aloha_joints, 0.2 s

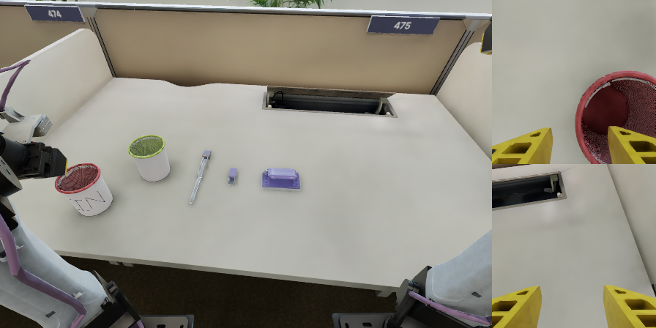R joints -31 92 113 -68 -6 -12, 348 -423 353, 63 -27 -73, -32 -94 7, 43. L joints 47 91 67 -46 20 38, 282 449 128, 49 0 -87, 8 -100 4, 39. Camera -89 33 505, 72 -1 -70, -1 -100 0
[0.821, 1.581, 1.171, -0.797, 0.357, 0.659, 0.41, -0.548, 1.606, 1.969, -1.189, -0.099, -0.206, 0.45]

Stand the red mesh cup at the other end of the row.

[0.788, 1.626, 1.106, -0.669, 0.336, 0.626, 0.40, -0.548, 1.601, 1.966, -1.188, -0.095, -0.205, 0.46]
